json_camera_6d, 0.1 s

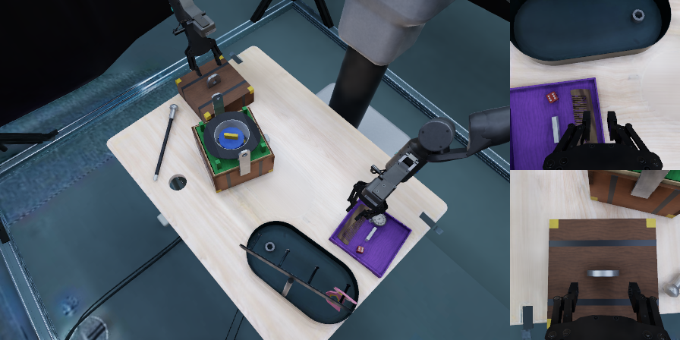R -135 -300 998, 30 74 60, -80 54 -27, 61. L 240 102 832, -47 68 57, -66 -70 28, 21. Camera 879, 0 -45 -90
{"right": {"position": [-0.135, -0.300, 0.998], "rotation": [0.527, 0.394, -0.753, -0.796, 0.540, -0.274], "gripper": 0.061}, "left": {"position": [0.240, 0.102, 0.832], "rotation": [-0.581, 0.242, -0.777, -0.662, -0.696, 0.278], "gripper": 0.021}}

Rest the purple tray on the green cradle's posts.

{"right": {"position": [-0.135, -0.300, 0.998], "rotation": [0.526, 0.394, -0.753, -0.796, 0.540, -0.274], "gripper": 0.062}, "left": {"position": [0.263, 0.117, 0.838], "rotation": [-0.558, 0.254, -0.790, -0.703, -0.651, 0.287], "gripper": 0.022}}
